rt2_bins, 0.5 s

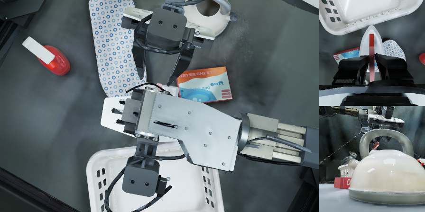R 71 -24 209, 80 18 -57, -24 97 -3, 43. L 134 8 202, 0 0 -100, 35 -94 0, 10. Camera 149 23 759, -6 -3 -100, -48 88 0

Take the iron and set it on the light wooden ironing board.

0 139 131 120 127 128 128 82 128 128 128 128 128 128 255
